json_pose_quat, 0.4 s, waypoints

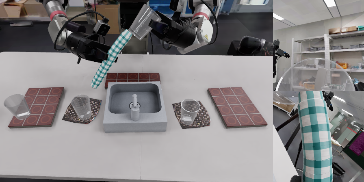R 314 -68 266, 66 75 9, 58 -58 58, 32. L 258 54 370, 38 -78 50, -90 -44 -1, 66. Camera 811 32 600, -72 -1 -69, -2 100 0
{"right": {"position": [0.314, -0.068, 0.266], "rotation": [0.084, -0.500, -0.453, -0.733], "gripper": 0.032}, "left": {"position": [0.258, 0.054, 0.370], "rotation": [0.457, 0.421, -0.265, 0.737], "gripper": 0.066}}

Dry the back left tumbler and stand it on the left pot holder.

{"right": {"position": [0.312, -0.060, 0.259], "rotation": [0.017, -0.468, -0.521, -0.713], "gripper": 0.000}, "left": {"position": [0.264, 0.043, 0.382], "rotation": [0.456, 0.424, -0.266, 0.736], "gripper": 0.025}}
